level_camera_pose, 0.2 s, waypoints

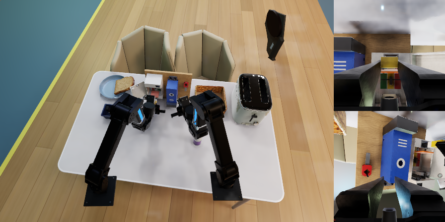R 61 922 637, -27 30 92, -95 8 -31, 19. L -108 1010 688, 14 48 87, -99 1 16, 26. Camera 1101, -2 84 53, 100 3 0
R515730409473530592405508469019 L473752422514548587401501516026

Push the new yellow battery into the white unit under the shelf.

R515730409473530592405508469020 L473754424513549586401500514000
